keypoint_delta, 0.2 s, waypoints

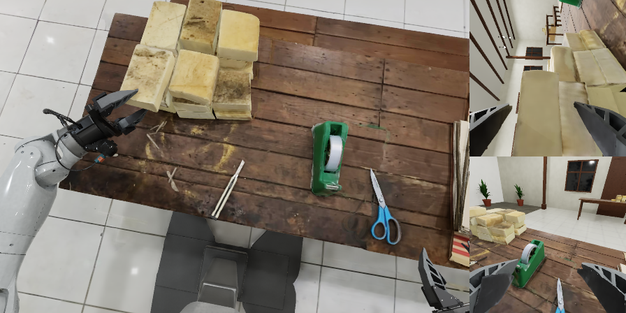R 389 509 -64, -21 26 94, 97 -3 23, 79. L -232 593 272, 81 4 59, -1 100 -5, 77. Camera 763, 0 98 22, 100 0 0

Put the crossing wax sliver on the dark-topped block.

L499500501500504499500495500
